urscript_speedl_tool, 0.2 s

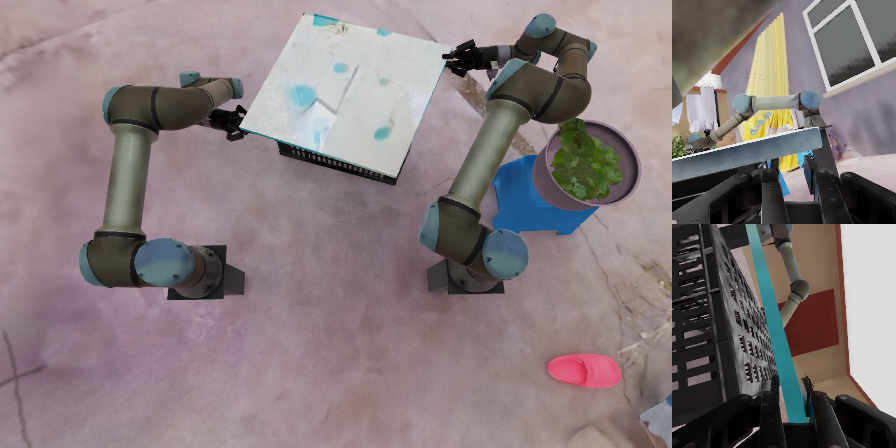R 378 1082 877, -100 -1 -7, -1 -96 27, 25. L -304 1158 660, 87 -30 -38, -33 22 -92, 28. Camera 1465, 0 97 25, 100 0 0

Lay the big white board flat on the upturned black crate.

speedl(in_tool([-0.007, 0.001, -0.008, 0.00, 0.00, 0.00]), a=5) # right
rq_move(255) # right
speedl(in_tool([-0.003, -0.009, 0.004, 0.00, 0.00, 0.00]), a=5) # left
rq_move(171) # left
